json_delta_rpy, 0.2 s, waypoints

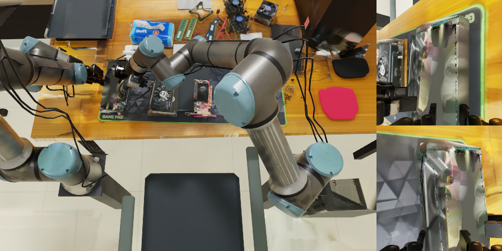R 384 274 61, 7 48 -87, 14 86 49, 46. L 391 365 62, -4 -70 -71, 4 71 -70, 32. Camera -254 5 1121, 38 1 -92, 0 -100 -1

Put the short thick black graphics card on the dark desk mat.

{"right": {"position": {"x": -2.7, "y": -16.0, "z": 0.1}, "rotation": {"roll": 0.8, "pitch": -0.5, "yaw": 1.9}, "grip": 0.52}, "left": {"position": {"x": -4.8, "y": -21.8, "z": -4.0}, "rotation": {"roll": -0.5, "pitch": 0.1, "yaw": 1.0}}}
